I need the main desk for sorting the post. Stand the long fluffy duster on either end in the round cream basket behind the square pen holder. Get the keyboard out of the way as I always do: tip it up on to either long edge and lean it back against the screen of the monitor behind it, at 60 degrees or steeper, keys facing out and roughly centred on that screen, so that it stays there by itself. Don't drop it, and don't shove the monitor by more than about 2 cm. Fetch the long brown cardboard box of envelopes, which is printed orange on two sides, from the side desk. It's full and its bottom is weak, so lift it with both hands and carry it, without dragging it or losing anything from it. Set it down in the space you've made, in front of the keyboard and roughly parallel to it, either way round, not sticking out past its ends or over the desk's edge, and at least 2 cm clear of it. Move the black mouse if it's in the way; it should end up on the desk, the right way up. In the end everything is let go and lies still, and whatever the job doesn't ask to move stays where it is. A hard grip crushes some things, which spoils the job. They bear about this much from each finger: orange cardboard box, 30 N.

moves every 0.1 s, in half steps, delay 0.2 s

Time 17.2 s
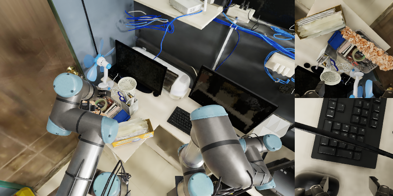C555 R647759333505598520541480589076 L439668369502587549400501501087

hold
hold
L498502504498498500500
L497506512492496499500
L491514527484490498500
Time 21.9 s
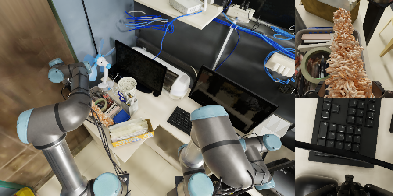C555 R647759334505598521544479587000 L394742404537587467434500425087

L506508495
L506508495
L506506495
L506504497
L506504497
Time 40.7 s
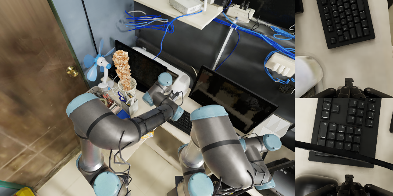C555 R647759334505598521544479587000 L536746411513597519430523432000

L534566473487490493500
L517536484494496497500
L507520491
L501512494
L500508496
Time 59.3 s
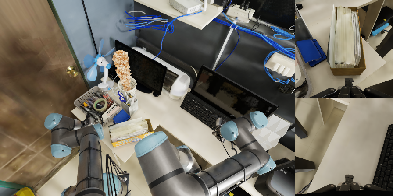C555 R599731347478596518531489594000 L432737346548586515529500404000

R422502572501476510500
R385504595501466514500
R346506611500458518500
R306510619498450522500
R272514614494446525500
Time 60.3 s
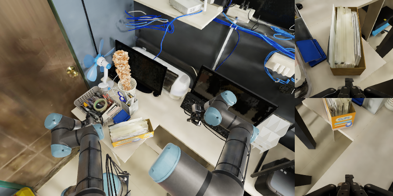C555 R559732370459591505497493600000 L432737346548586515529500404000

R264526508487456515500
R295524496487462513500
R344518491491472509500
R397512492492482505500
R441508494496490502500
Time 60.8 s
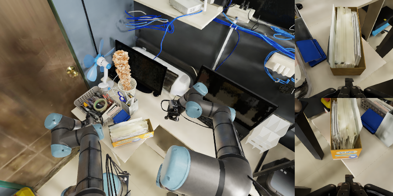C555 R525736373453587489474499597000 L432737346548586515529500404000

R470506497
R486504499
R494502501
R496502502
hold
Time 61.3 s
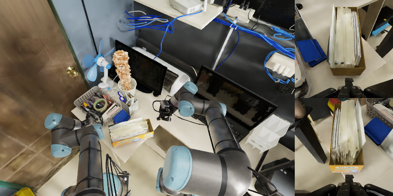C555 R518736372453587485470500595000 L432737346548586515529500404000

hold
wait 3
R498510498 L504510502
R494522497 L508522503
R489532495 L513532505
R485542491 L516540504
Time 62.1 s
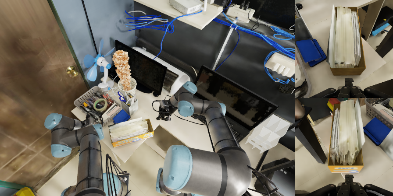C555 R517737373452587485470500596000 L432737346548586515529500404000

R483544492 L518544504
R483542492 L516542504
R483542492 L516540504
R485540491 L515538505
R485538491 L515536505
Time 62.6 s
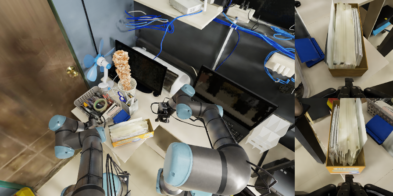C555 R515743372452587485470500596000 L434743346548586515529500404000

R487536493 L515534505
R487532493 L513530505
R489530493 L513528505
R489526495 L510526503
R491524495 L510524503
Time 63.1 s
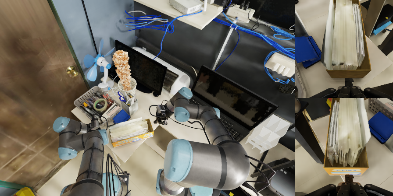C555 R513748371452587485470500596000 L436748347548586515529500404000

R491522495 L508522503
R493520495 L508520503
R493516495 L506516503
R493516495 L506514503
R493514495 L506512501
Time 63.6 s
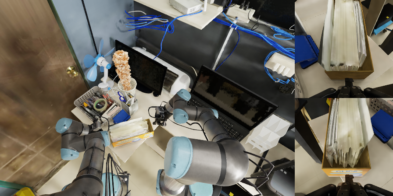C555 R512751371452587485470500596000 L437751347548586515529500404000

R493512495 L506510501
R493512495 L506510501
R494510497 L506510501
R494510497 L504510504
R496510496 L504508504
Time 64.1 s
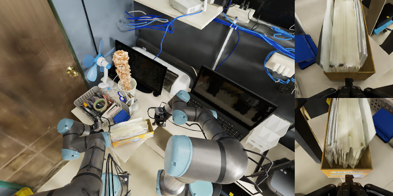C555 R511753370452587485470500596000 L438753348548586515529500404000

R496508496 L504508504
R496508496 L504508502
R495508494 L504508502
R495508494 L504508502
R496508496 L504506502
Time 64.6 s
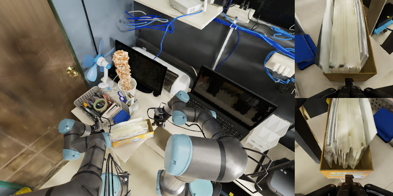C555 R511754370452587485470500596000 L439754348548586515529500404000

R496506496 L504506502
R494506497 L506504501
R493504495 L506504501
R493504495 L506504503
R493504495 L504502502
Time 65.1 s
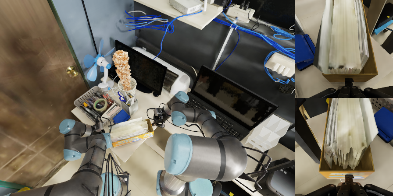C555 R510755370452587485470500596000 L440755348548586515529500404000

R496502496 L502502502
R498502496
R498502496
R498502496
R498502496
R498502496
R500502496
R498498496 L502496500
R498494496 L502492500
R498484496 L502482500
R498474496 L502472502
R508458495500502500500 L511456507
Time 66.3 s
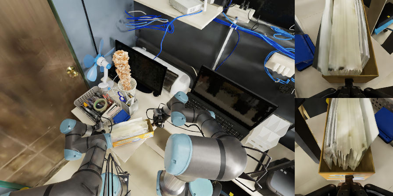C555 R509755370453587485470500596000 L440755348548587514529500404000

R517448492500504500500 L519446510500504500500
R537436486500510502500 L536434515500508500500
R553430483500514502500 L548426520502514500500
R568422479500518502500 L563420526502518500500
R580418476500520502500 L573414529502520500500
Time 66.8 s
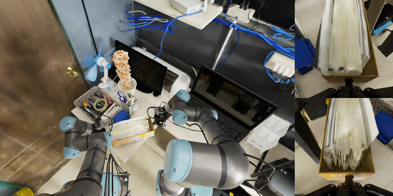C555 R512748369452587487473500596000 L443748349548587513527499404000

R590414471500522500500 L583410532502522500500
R597412469498524500500 L590408536500524500500
R601410466500524500500 L596404537500526500500
R603408468500526500500 L600404537500526498500
R597412469500524500500 L596408535500526498500
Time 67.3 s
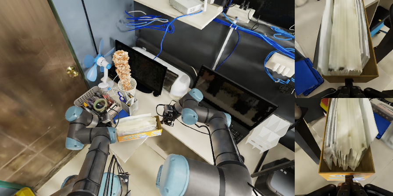C555 R526736366451587492484500599000 L454736354549587508517500401000

R593416469500524500500 L594412533502524498500
R580426474500520500500 L581422528502522498500
R568436477500518500500 L571430525502518500500
R545454484500512500500 L550448517502514500500
R527470487500508500500 L533466511500508500500
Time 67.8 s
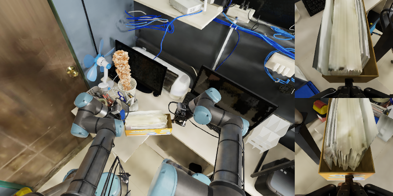C555 R540723362450587498496500600000 L467724359550587502504500400000

R513484493 L519480506
R506492495 L510488503
R502496496 L506492503
R500496498 L504494502
R498498498 L504494502
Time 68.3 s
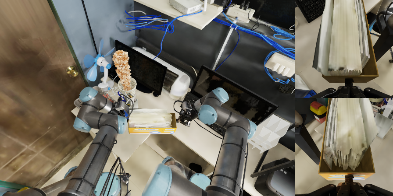C555 R544720361450587500500500600000 L471720360549587500501500400000

R498498498 L502496502
R508500495500502502500 L515496505502504498500
R519500492500504502500 L525496510502506498500
R529500489500508502500 L535498513502510498500
R535502487500510500500 L544498516502510498500
R539502484500510500500 L546498518500512500500
R541504484500512500500 L548498518500512500500
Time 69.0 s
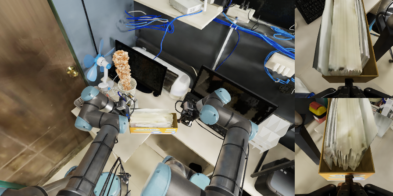C555 R546720360450587501502500600000 L474720361550587499498500400000

R540504482500512500500 L550498517500512500500
R535504485500510500500 L544498516500510500500
R535504485500510500500 L544498516500510498500
R535506485500510502500 L544500516502510498500
R535506485500510502500 L546500518502512498500
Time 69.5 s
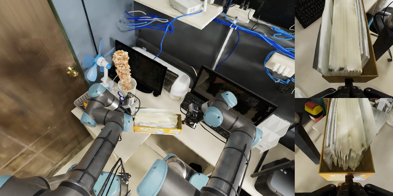C555 R553720358451587504508500600000 L480721363549587496492499400000

R537508484500510502500 L548502518502512498500
R537508484498510500500 L550502517500512498500
R539510484498510500500 L550502517500512498500
R539510484498510500500 L550502517500512498500
R533508487500510500500 L544502514500510498500
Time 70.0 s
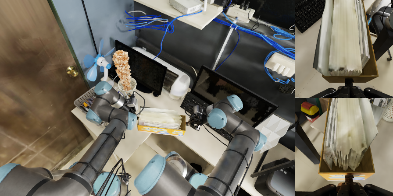C555 R559721356451587507514500599000 L488722366549587493486499401000

R531508487500510502500 L544504514502510498500
R531510487500510502500 L544504514502510500500
R533512487500510502500 L546506516502510500500
R533512487500510502500 L548506516500512500500
R535514487500510500500 L550508517500512500500
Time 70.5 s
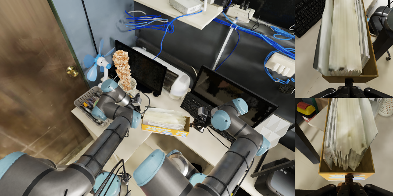C555 R564722355451587509519500598000 L493723368549587491482500402000

R535514485500510500500 L550508515500512498500
R535514485500510500500 L550508515500512498500
R529512487500510500500 L544506514502510498500
R529512487500510500500 L544506514502510498500
R529514489500510502500 L544506514502510498500
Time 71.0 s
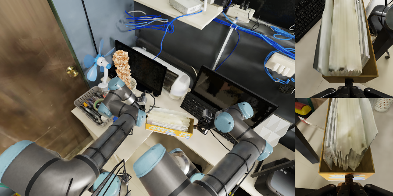C555 R570724353452587512524500597000 L500725370548587488476499403000

R529514489500510502500 L546508514500510498500
R531516487500510502500 L548510514500510498500
R531516487500510502500 L550510515500510498500
R531518487500510502500 L550510515500512498500
R531518487498510500500 L550510515500512498500
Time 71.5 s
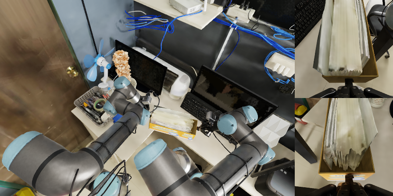C555 R575726351453587515529500596000 L506727372547587485471499404000

R527516489498508500500 L543508512500510498500
R527516489498508500500 L543510512500510498500
R527518489500508502500 L545510512500510498500
R527518489500508502500 L545512512502510498500
R529520489500510502500 L548512514502510498500
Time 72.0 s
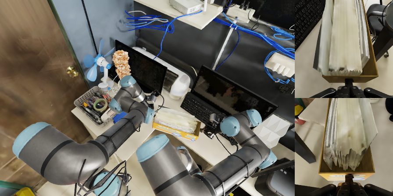C555 R580728350454587517534500594000 L512729374546587483466499406000

R529520489500510502500 L548512514502510498500
R529520487500510502500 L549514513500510498500
R529520487500510502500 L549514513500510498500
R523518490500508502500 L543512512500510498500
R523518490500508500500 L543512512500510498500
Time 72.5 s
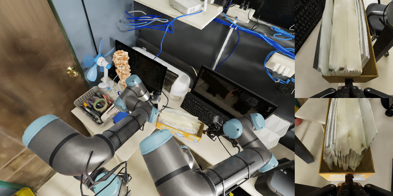C555 R585731348454587520539500592000 L518732376546587481462500408000

R523520490500508500500 L543512512500510498500
R525520490500508500500 L545512512500510498500
R525522490500510502500 L547514512500510498500
R527522489500510502500 L549514511500510498500
R527522489500510502500 L549514511500510498500
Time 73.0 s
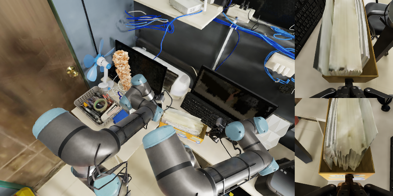C555 R590734347456587522543499590000 L524735378545587478457499409000

R527522489500510502500 L549514511500510498500
R523520492500508502500 L543512510500510498500
R521520492500508502500 L543512510500510498500
R521520492500508502500 L543514510500510498500
R523520492500508502500 L545514510500510498500
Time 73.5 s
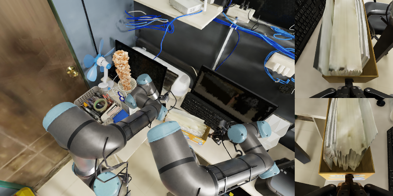C555 R595737345457587524548500588000 L530737379544587476453499412000

R523522492500508502500 L547516510500510498500
R525522492500508502500 L547516510500510498500
R525524492500508502500 L549516511500510498500
R525524490500510502500 L549516511500510498500
R521520492500508500500 L543514510500510498500
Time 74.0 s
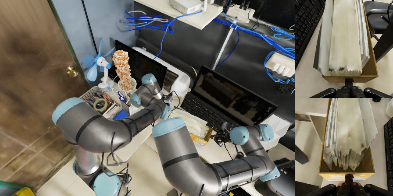C555 R599740344457587526551500586000 L536740381543587474449499414000

R519520492500508500500 L543514508500510498500
R519520492500508500500 L543514508500510498500
R521522492500508502500 L545516508500510500500
R521524492500508502500 L547518510500510500500
R523524492500510502500 L547518510500510500500
